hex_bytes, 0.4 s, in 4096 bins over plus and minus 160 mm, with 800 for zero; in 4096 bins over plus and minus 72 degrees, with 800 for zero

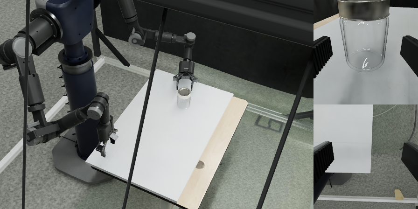R -222 1422 1128, -2 100 2, -44 1 -90, 75. L 157 1519 1638, -12 19 -97, -99 1 13, 74. Camera 1587, 0 71 71, 100 0 0

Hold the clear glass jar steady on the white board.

80080080080080080000475783E9247EC87D808016
